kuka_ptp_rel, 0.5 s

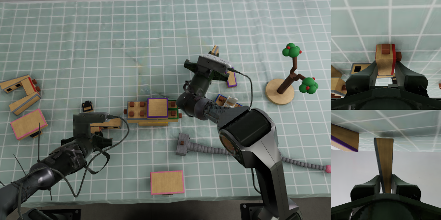R joints 34 128 -71 73 -60 -40, 507 -185 82, 87 -43 -23, 43 90 -6, 19. L joints -32 80 -27 44 20 -70, 258 203 32, 49 -1 -87, 1 100 0, 31. Camera 3 -12 856, 38 -1 -93, -3 -100 0

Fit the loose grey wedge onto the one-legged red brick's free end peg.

R: PTP_REL {A1 0.06, A2 1.29, A3 -0.16, A4 -0.45, A5 -0.41, A6 1.42}
R: GRIP(0.0)
L: GRIP(0.0)
